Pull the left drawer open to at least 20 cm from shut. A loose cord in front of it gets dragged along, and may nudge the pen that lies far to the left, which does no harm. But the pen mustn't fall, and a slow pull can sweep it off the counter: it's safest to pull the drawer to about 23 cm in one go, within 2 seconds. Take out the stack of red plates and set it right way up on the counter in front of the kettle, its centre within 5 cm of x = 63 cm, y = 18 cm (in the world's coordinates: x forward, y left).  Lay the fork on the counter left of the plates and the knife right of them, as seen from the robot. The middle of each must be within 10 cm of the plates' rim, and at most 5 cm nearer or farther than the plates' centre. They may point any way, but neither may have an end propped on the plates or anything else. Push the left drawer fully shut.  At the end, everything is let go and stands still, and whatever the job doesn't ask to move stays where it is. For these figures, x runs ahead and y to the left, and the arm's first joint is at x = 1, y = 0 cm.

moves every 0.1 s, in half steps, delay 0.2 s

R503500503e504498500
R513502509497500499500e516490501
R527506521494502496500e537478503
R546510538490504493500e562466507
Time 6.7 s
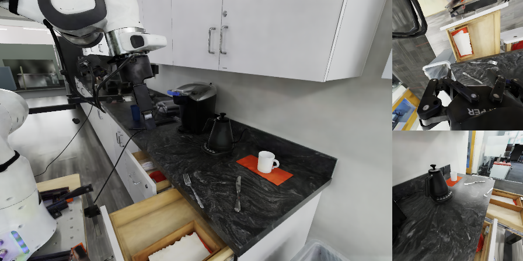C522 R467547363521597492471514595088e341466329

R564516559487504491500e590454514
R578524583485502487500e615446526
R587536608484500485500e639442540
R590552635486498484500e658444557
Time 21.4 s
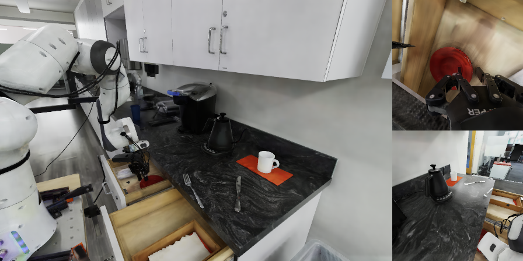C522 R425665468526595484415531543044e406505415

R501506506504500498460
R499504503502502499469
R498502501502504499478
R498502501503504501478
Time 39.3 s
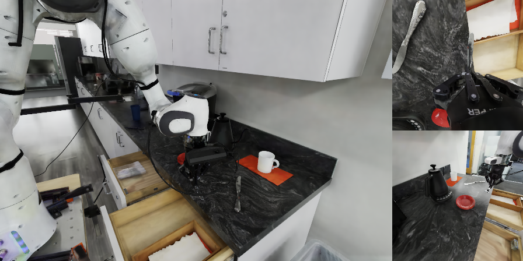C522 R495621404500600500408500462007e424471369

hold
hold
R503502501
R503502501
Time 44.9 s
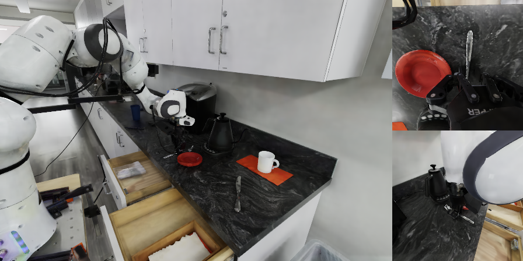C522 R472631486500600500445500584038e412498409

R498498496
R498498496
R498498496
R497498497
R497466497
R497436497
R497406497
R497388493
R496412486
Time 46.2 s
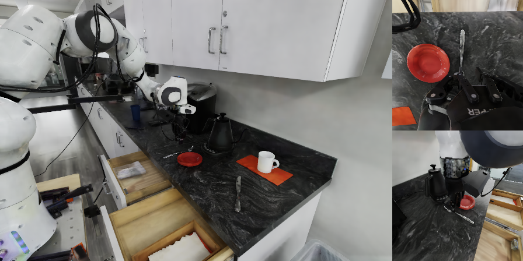C522 R472615489498600503446497584038e411490405

R498496481494500496500
R499492489
R500490496
R499492498
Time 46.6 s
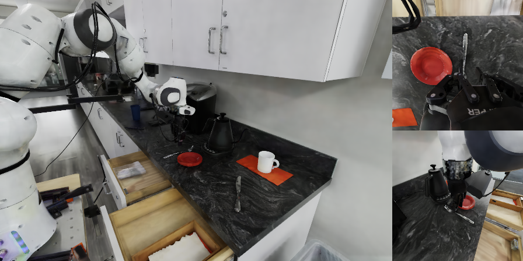C522 R472616486499600500444500583038e410489405

hold
hold
hold
hold
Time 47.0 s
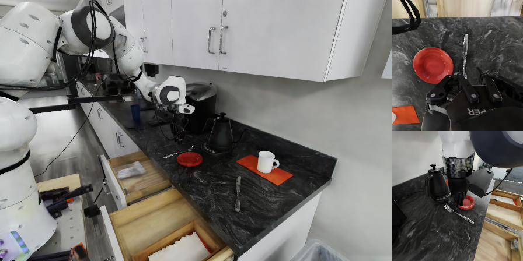C522 R471615486500600500445500584038e409488405

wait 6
R504502500e503504501
R515504493500496500500e506504499
R532506483500492500500e513504499
R552508470500486500500e522506494
R571510454501480502500e529508491
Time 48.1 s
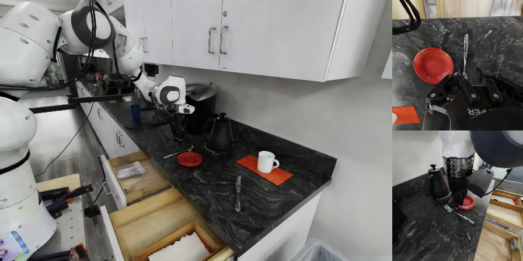C522 R472615485500600499446501584038e410489404

R587514440501476502500e537510490
R598516431502472504500e542512487
R603518422502468504500e545514484
R607518416504466505500e549514482
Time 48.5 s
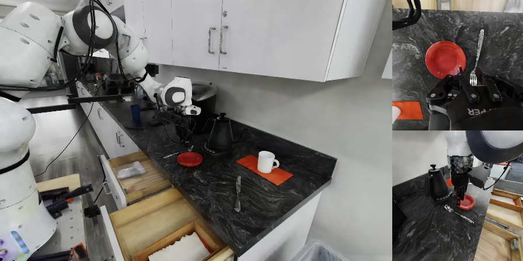C522 R486616474501600497437503577038e415489402

R610518410504464505500e550516479
R612518403507462506500e552516478
R613518395507460506500e553518476
R612518389506458504500e554518473
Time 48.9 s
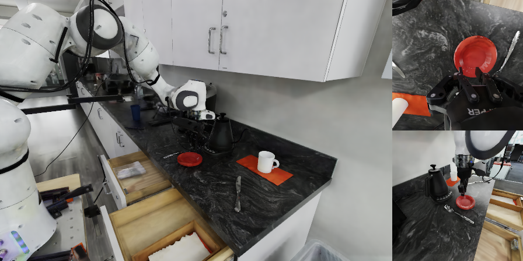C522 R501618460501600497426503568038e421490399

R608518385506458504500e553520471
R603518384506458504500e552520470
R599518384508460503500e552520470
R593518387508460503500e549522469
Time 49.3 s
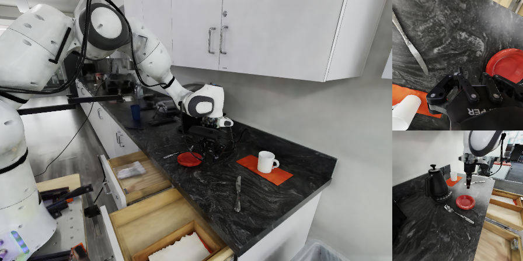C522 R517619439500600496415502552038e428491394

R586516390507462501500e546522470
R580514395507462501500e544522471
R571514406509466500500e540522473
R565512415509468500500e537522474
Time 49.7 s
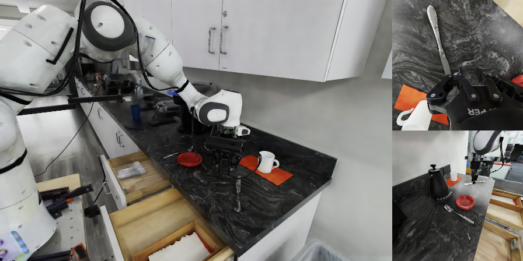C522 R531621416499600496406501535038e435492388

R557512428508472498500e532520479
R548512443508476498500e528520480
R542510461506480499500e523518487
R533510481506484499500e518518492
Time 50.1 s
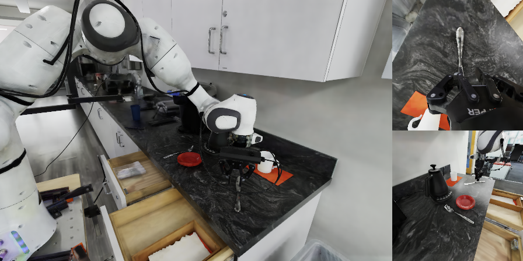C522 R536622403499600497403500525038e438493385

R526508499508488498500e514516498
R520508511508492498500
R517506514508494498500
R517506514506494499500
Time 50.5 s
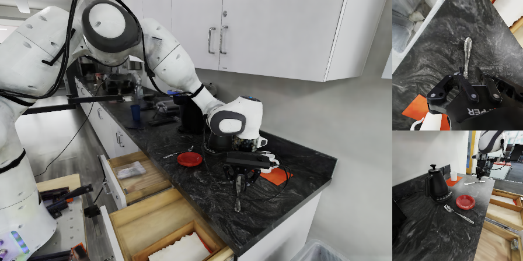C522 R538622399499600497402500520038e439493383

R517506514505496497500
R517506514505496497500
R515506509505496497500
R513506505
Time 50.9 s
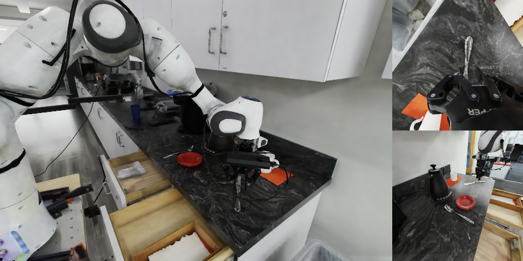C522 R539622400499600498402500519038e440494383

R509504500
R504500500
hold
hold
